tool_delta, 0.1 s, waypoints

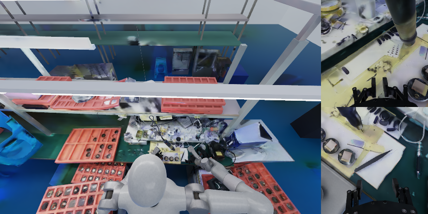R 253 1202 382, -35 82 46, 80 1 60, 59. L -17 1238 456, 56 50 66, 75 2 -66, 14. Camera 1276, -1 76 65, 100 1 0

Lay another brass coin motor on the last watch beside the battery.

R500500500500499500501 L506495519514501490501
